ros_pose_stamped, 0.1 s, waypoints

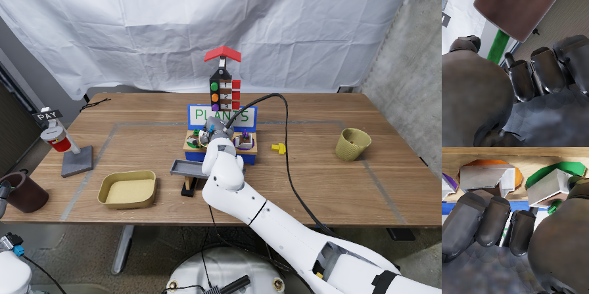R 571 107 99, 26 35 -90, -88 47 -7, 49, tips -75 -136 221, -75 -199 222, -31 -144 124, -10 -148 122, 4 -150 110. L 331 640 139, 98 10 -16, -9 100 3, 41, tips -55 136 227, -52 187 228, -23 143 133, -4 147 129, 10 155 118. Camera 42 15 612, 69 3 -73, 3 -100 -1
right_pose: {position: {x: 0.5711, y: 0.1074, z: 0.0992}, orientation: {x: -0.507, y: 0.831, z: 0.084, w: 0.210}}
right_gripper: {position: 0.0494}
right_thumb: {thumb_x: -0.0747, thumb_y: -0.1363, thumb_z: 0.2208}
right_index: {index_x: -0.0749, index_y: -0.1991, index_z: 0.2221}
right_middle: {middle_x: -0.0314, middle_y: -0.1440, middle_z: 0.1238}
right_ring: {ring_x: -0.0099, ring_y: -0.1480, ring_z: 0.1216}
right_little: {little_x: 0.0045, little_y: -0.1495, little_z: 0.1103}
left_pose: {position: {x: 0.3308, y: 0.6399, z: 0.1388}, orientation: {x: -0.026, y: 0.761, z: 0.041, w: 0.647}}
left_gripper: {position: 0.0412}
left_thumb: {thumb_x: -0.0549, thumb_y: 0.1357, thumb_z: 0.2273}
left_index: {index_x: -0.0520, index_y: 0.1866, index_z: 0.2283}
left_middle: {middle_x: -0.0228, middle_y: 0.1434, middle_z: 0.1330}
left_ring: {ring_x: -0.0037, ring_y: 0.1474, ring_z: 0.1294}
left_little: {little_x: 0.0105, little_y: 0.1545, little_z: 0.1176}

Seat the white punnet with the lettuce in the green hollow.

right_pose: {position: {x: 0.5702, y: 0.1056, z: 0.0882}, orientation: {x: -0.511, y: 0.830, z: 0.079, w: 0.208}}
right_gripper: {position: 0.0318}
right_thumb: {thumb_x: -0.0750, thumb_y: -0.1355, thumb_z: 0.2208}
right_index: {index_x: -0.0748, index_y: -0.1990, index_z: 0.2221}
right_middle: {middle_x: -0.0314, middle_y: -0.1439, middle_z: 0.1240}
left_pose: {position: {x: 0.3051, y: 0.6344, z: 0.1440}, orientation: {x: -0.029, y: 0.761, z: 0.039, w: 0.647}}
left_gripper: {position: 0.0439}
left_little: {little_x: 0.0105, little_y: 0.1546, little_z: 0.1175}
